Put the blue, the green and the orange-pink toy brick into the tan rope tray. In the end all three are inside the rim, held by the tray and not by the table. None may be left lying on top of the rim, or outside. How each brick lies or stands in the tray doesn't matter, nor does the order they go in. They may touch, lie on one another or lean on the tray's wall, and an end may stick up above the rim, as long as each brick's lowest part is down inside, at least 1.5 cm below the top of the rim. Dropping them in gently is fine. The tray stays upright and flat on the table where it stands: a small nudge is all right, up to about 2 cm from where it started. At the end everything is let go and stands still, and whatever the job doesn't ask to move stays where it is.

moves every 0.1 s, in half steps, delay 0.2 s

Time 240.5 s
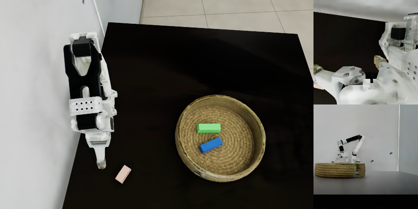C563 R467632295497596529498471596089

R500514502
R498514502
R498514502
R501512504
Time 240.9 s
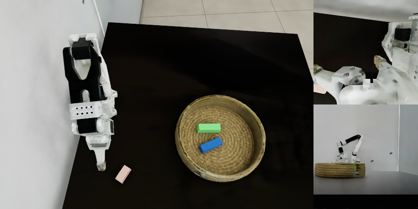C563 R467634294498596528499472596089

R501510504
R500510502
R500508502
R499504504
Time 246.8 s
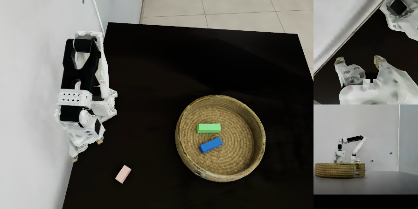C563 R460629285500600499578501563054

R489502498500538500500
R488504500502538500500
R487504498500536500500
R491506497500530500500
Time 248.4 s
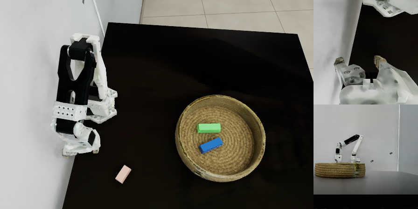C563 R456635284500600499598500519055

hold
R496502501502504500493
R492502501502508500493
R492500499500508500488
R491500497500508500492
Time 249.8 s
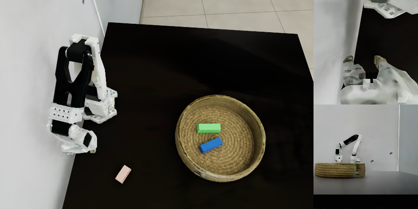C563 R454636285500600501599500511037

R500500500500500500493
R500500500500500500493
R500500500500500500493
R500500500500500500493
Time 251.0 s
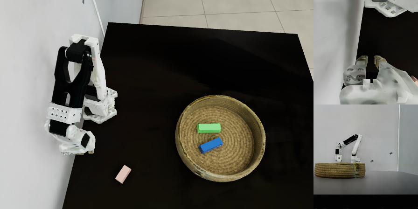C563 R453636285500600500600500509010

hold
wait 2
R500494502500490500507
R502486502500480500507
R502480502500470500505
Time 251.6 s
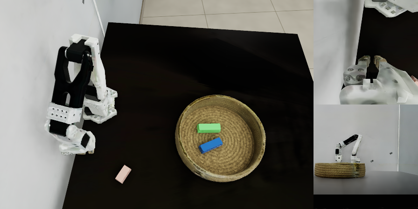C563 R453636285500600500600500509007

R502476500500464500500
R502476500500462500500
R504478501500460500500
R505482503500460500500
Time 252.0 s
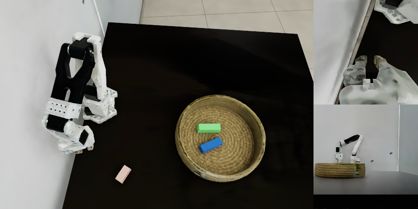C563 R453632285500600501595499532013

R505484503498462500500
R505486503498462500500
R507488505500460500500
R507492505500460500500
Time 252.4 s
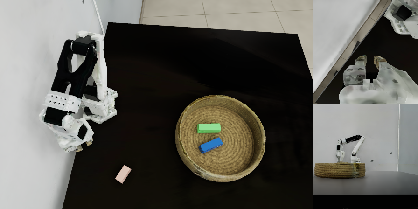C563 R454629285500600500582500558013

R507494505500460500500
R509500507500460500500
R510504508500460500500
R508510509502460500500
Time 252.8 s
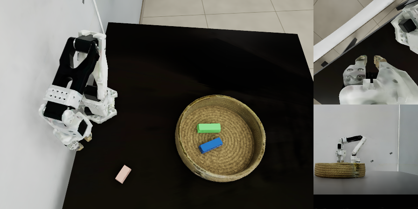C563 R455627286500600499562501578013

R507512505500460500500
R505512505500466500500
R505512503500472500500
R502516502500484500500
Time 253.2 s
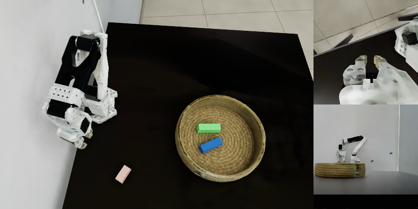C563 R456628287500600500541500591013

R502518500
R502516502
R502514502
R502514502
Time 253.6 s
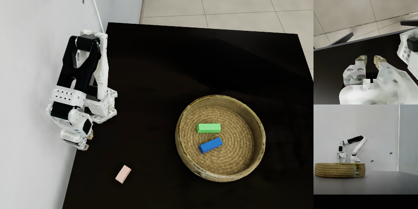C563 R456632287500600499529502596013

R502512502
R502512502
R502512502
R503508504
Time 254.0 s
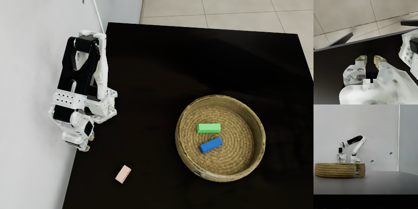C563 R456634287500600499529501596013

R502504502
R502502500
hold
hold
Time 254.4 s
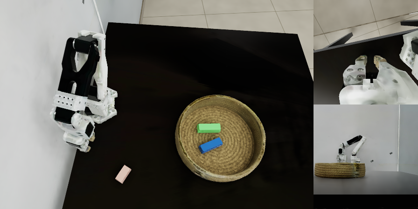C563 R456635287500600499529501596013

hold
R510500498500490500500
R518500497500484500500
R530500497500474500500
R536500496500466500500
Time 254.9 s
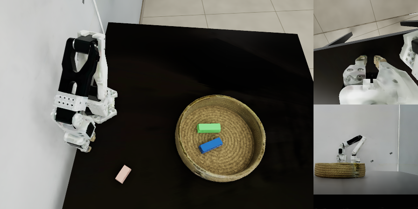C563 R457635287500600499526501597013

R540500497500464500500
R540500499500464500500
R541500501500464500500
R539500503500464500500
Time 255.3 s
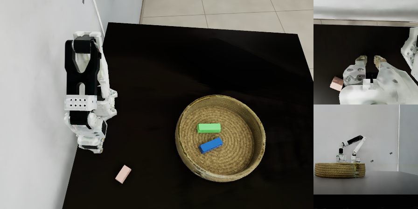C563 R465636286500600500502500600013

R538500508500464500500
R540498507500464500500
R539500512500464500500
R537500514500464500500
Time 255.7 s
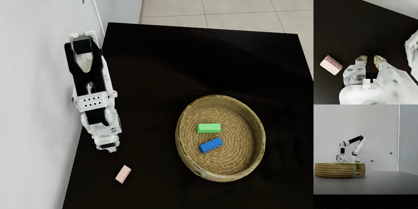C563 R473636287500600500476500597013

R535500516500464500500
R536500518500464500500
R534500522500464500500
R532500523500464500500
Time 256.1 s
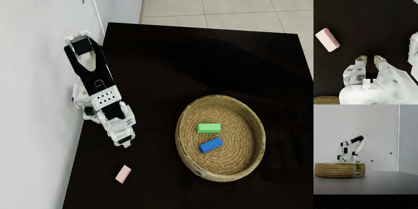C563 R480636290500600500455500589013

R533498525500464500500
R531498527500464500500
R526500530500466500500
R524500530500466500500
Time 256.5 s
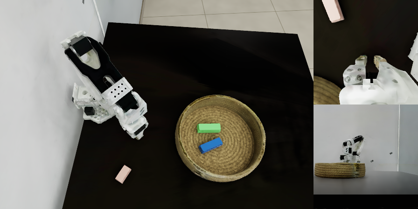C563 R487636296500600500430500572013

R524500532500464500500
R522500535500464500500
R518500535500464500500
R516500536500466500500
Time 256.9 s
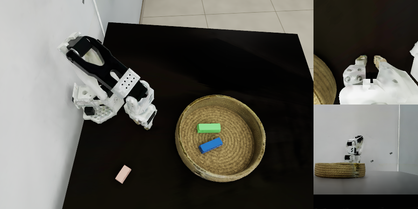C563 R492636302499600500414499551013

R514500536500466500500
R512500536500464500500
R509500539500464500500
R507500539500464500500
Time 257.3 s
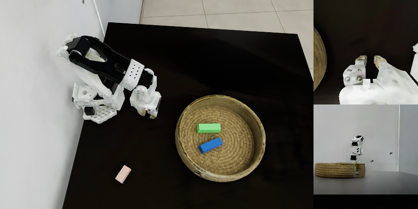C563 R495636309499600500405499531013

R505500540500464500500
R503500540500464500500
R499500541500464500500
R497500541500464500500
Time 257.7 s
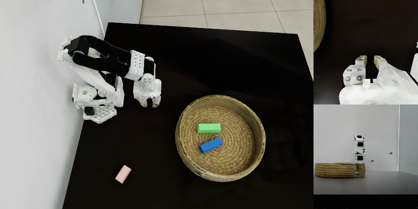C563 R496636317498600500400498505013

R492500538500466500500
R492500534500470500500
R496498523500480498500
R495498519500484498500
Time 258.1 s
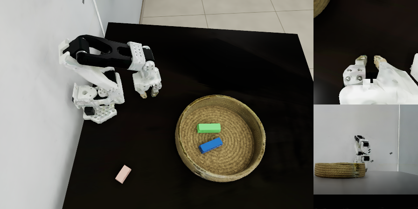C563 R496636326498600500403498476013

R493500517500484500500
R495500515500484500500
R497498515500486500500
R498498511500492498500
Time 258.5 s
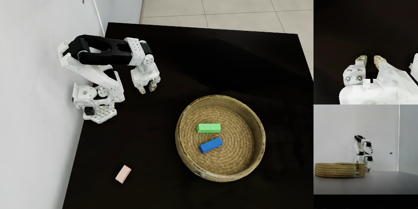C563 R495636329498600499406498465013

R495500509500492500500
R494500513500488500500
R494498513500490500500
R497498507
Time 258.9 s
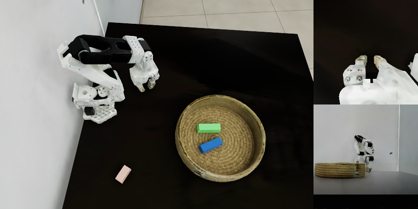C563 R494636331498600499409498458013

hold
hold
hold
R502488500500502500500
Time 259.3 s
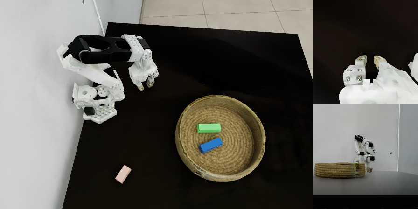C563 R493636332498600499411498454013

R504476499500504498500
R512464498502508498500
R519458495502512498500
R532470488502518498500
R540486485500520500500
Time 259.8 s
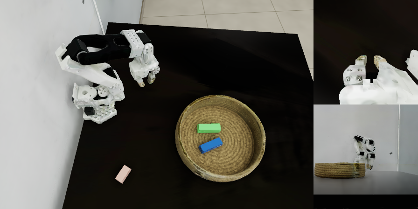C563 R494631333498600499411498455013

R522496488498514502500
R515510491500510502500
R517520491500510500500
R513514494500508500500
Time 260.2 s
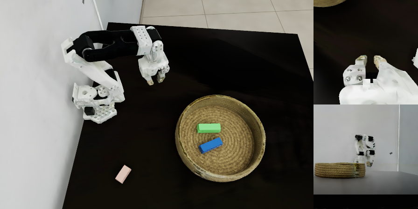C563 R500628331500600500406500466013

R503514495
R502518498
R499516496
R497514496
